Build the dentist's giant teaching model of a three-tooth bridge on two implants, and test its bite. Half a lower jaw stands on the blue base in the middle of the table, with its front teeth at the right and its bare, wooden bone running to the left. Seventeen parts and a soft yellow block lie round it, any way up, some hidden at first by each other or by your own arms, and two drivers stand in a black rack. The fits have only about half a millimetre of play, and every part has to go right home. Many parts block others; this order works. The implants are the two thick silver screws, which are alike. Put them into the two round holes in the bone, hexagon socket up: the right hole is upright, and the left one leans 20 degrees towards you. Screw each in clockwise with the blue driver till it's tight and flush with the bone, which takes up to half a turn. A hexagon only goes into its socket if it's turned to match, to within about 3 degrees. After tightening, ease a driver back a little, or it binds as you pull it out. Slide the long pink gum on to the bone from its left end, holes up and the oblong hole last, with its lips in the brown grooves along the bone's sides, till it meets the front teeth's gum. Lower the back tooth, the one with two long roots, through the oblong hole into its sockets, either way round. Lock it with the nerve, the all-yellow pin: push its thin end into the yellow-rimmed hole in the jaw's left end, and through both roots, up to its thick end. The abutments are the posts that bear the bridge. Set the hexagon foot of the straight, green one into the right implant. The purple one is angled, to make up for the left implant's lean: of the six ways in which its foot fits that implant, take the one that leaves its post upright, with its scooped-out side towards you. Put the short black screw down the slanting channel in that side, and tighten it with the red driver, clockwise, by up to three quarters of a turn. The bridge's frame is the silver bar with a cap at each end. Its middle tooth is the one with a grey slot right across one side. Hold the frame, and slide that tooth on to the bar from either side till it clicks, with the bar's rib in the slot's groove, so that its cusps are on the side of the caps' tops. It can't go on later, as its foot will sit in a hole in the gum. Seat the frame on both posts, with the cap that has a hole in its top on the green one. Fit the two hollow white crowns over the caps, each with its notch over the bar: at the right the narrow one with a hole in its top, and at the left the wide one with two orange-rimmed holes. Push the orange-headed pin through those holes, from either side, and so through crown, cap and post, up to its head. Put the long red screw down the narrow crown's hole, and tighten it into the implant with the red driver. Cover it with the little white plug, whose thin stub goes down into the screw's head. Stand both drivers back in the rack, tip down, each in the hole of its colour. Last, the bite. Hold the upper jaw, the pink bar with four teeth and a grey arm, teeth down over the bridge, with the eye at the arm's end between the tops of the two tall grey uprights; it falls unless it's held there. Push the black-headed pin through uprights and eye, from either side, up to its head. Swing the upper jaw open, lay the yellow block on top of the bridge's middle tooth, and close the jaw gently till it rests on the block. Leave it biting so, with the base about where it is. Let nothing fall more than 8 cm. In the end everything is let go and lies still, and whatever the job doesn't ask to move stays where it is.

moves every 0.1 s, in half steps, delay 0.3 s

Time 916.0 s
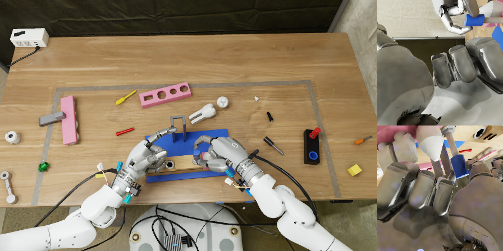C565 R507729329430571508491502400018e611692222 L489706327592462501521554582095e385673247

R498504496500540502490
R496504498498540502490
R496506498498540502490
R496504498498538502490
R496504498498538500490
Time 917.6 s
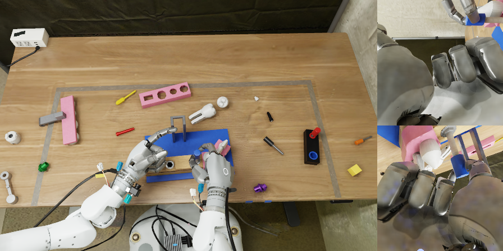C565 R507730329454570554425503434018e571713208 L489706327592462501521554582095e385673247

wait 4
R500500500502500500522
R500500500502500500522
R500500500500500500515
hold
R502500500500472500500e572482500
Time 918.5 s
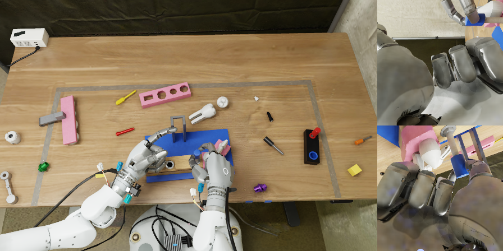C565 R507730329454570554425502433019e571713208 L489706327592462501521554582095e385673247

R502498500502442500500e646454512
R526500505504434494500
R530500508504432492500
R529498512504432494500
R531502516504434494500
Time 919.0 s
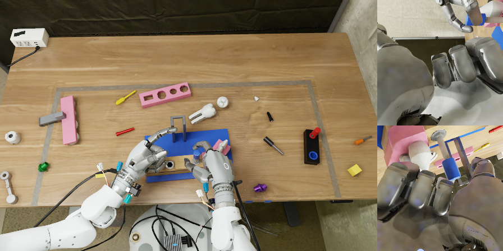C565 R503730328438569538448500415034e587707211 L489706327592462501521554582095e385673247

R531502520504436494500
R525498523504434494500
R520494529506434496500
R518494533506436498500
R514496537504436498500
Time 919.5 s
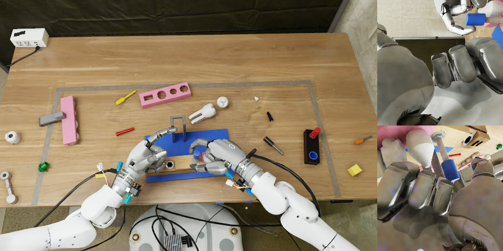C565 R505730325428569493511501401034e612690229 L489706327592462501521554582095e385673247

R508496538504436496500
R500494540504466496500
R494496534502494498500
R500500500500500500500
R500500500500500500500
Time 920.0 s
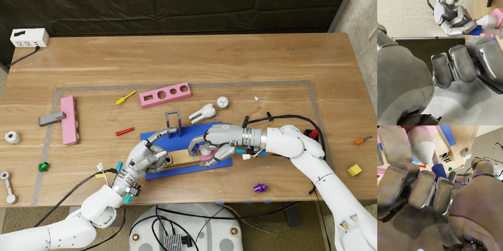C565 R508730324444570456564503423034e602691260 L489706327592462501521554582095e385673247

R507510488
R504508500
hold
hold
hold
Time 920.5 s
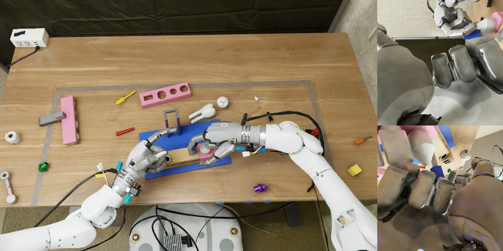C565 R508730326446570454566502425034e600690263 L489706327592462501521554582095e385673247

hold
hold
R500500500500500500464
R500500500500500500464
R500500500500500500494
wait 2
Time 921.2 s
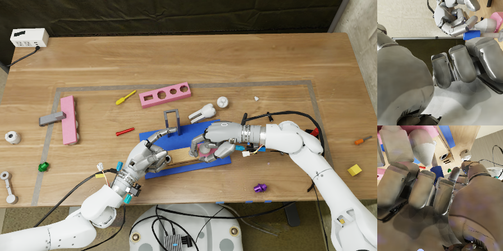C565 R508730326446570454566502425007e600690263 L489706327592462501521554582095e385673247

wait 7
R507478510
R517454521
R514428543506500492540
R505416556511500485540
R489456559515498483527
R481510557515498481508
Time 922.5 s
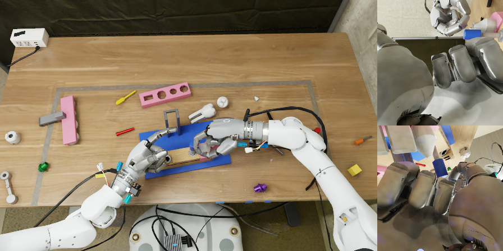C565 R510725328447571453566501425007e601689264 L489706327592462501521554582095e385673247

R479542527507500486500
R480538503
R488524495
R494512494
hold
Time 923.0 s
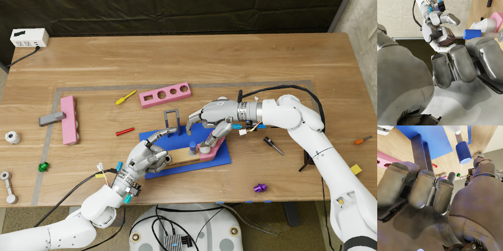C565 R508722339457581460567498425041e599684272 L489706327592462501521554582095e385673247

hold
hold
hold
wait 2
R498506498500494500495
R496512494502488500495
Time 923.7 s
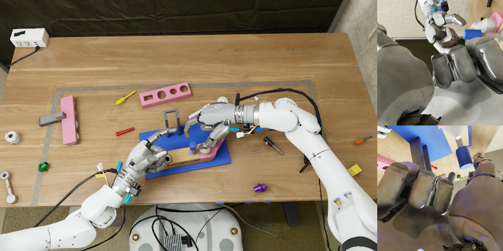C565 R506726338457581460567498425041e598686271 L489706327592462501521554582095e385673247

R496508498502492500500
R494506500502494500500
R496510498500490498500
R494510498500490498500
R494506500502492500500
R494508498502490500500
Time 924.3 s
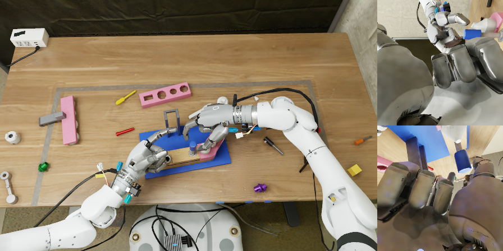C565 R506728337460582458572499431039e594686275 L489706327592462501521554582095e385673247

R496512498500492500500
R496504502
hold
R500498500500500500462
R500498500500500500462
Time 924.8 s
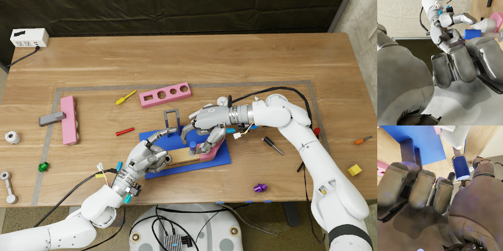C565 R504731336464582456577500436039e589685279 L489706327592462501521554582095e385673247

R500498500500500500486
R500500500500500500486
R500500500500500500486
hold
hold
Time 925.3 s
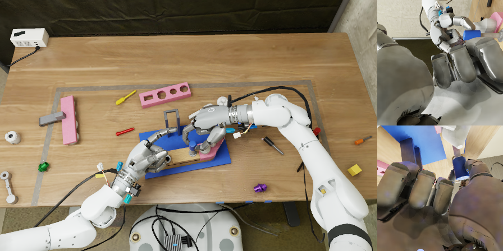C565 R504730336464582456577500436018e589685280 L489706327592462501521554582095e385673247

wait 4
R500500500500504500490
R500502500500508500490
R500506500500516500490
R500506500500520500490
R502504496500524500490
R502504496500528500490
R504504494500534500490
R502504492498538500490
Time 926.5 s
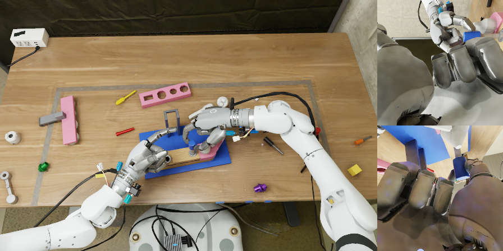C565 R504731336459582461569500427018e596687272 L489706327592462501521554582095e385673247

R503504490498530500490
R503506490500522500490
R500500500500500500490
R500500500500500500490
hold
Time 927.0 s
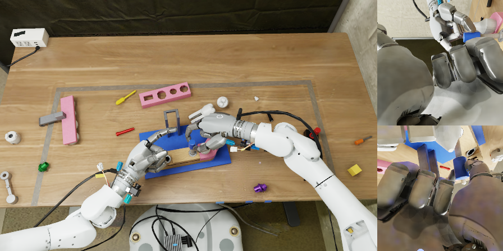C565 R504731337449582474546500411018e606689256 L489706327592462501521554582095e385673247

hold
hold
hold
hold
R500500502500490500490
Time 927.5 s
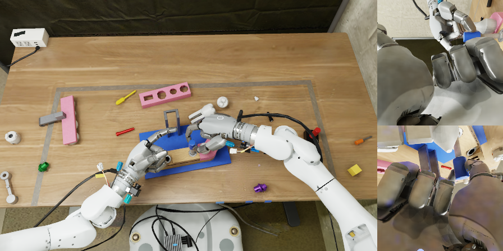C565 R504731337449582475544500410018e606689255 L489706327592462501521554582095e385673247

R500500500500478500490
R500500504500484500490
R500500504
R500498502
R500496502
R500494502
R500492502
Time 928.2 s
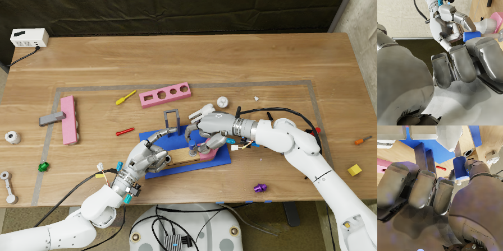C565 R504731337451582470553500415018e604689259 L489706327592462501521554582095e385673247

R500492500
R500492500
R500494502
R500496502
R500496500
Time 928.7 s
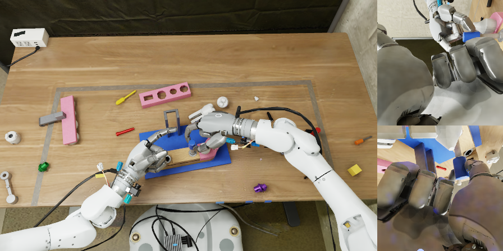C565 R504730337452582470552500415018e604689259 L489706327592462501521554582095e385673247

R500496500
R500496500
R500496500
R500496500
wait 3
R500496500 L490498501504506508500
R500492500 L482498503507514514500
R500488502 L464504508513520523500
R500486502 L453512512515524527500
R502478502 L435530517518526531500
R502470500 L425544518522530535500
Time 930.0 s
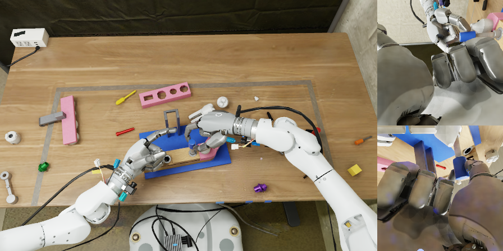C565 R504729337451582470553500415018e605689259 L487706326594468492524552582095e383669247

R492466494508492500490 L423560520520528533500
R483464485518482503490 L427564522518524529500
R469460474524472503490 L445564517511514519500
R460458466526466503490 L453562516504502506500
R448466457530456502490 L468556504
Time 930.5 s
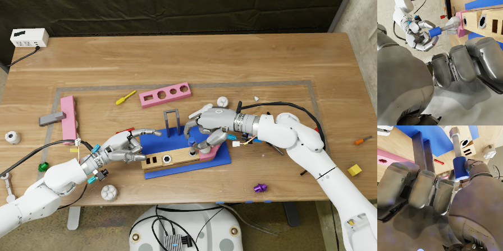C565 R504723336452583471554502416018e606687260 L473715327594494466532548582095e382664250

R440476455530450502490 L478552499
R442502463526450497490 L490528499
R447522475524452495490 L498510500
R458544492516462495490
R468554504512472495490
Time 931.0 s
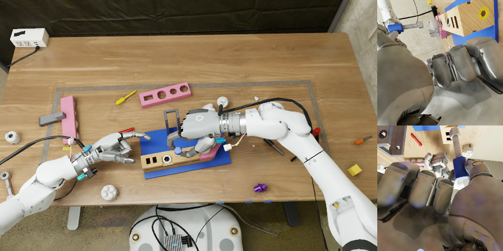C565 R492715324460589476582522447018e597686271 L463729329592503461534546582095e387671255

R481548513506486496490
R487536515
R493520510
R496506504e502494506
Re506492504
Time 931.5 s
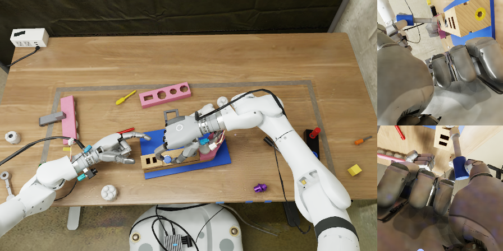C565 R485725322470593478593523473018e580685285 L462730329592503461534546582095e388672255

R502504500
hold
hold
hold
hold
